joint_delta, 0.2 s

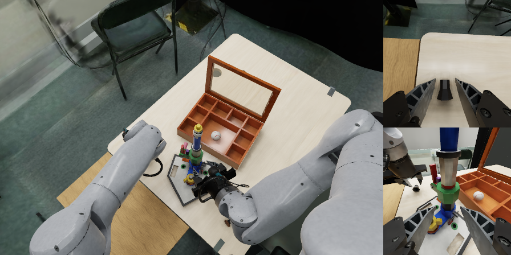R joints -43 -35 -32 -114 63 -35 -70, 332 -189 91, 86 -2 -51, -2 -100 -1, 48. L joints 37 -95 -5 -40 -123 7 62, 503 -33 19, 34 12 -93, 38 -92 2, 39. Camera 91 -19 902, 41 -23 -88, -48 -88 0

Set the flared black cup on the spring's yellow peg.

R500500500500500500500501 L502501501497500499501501
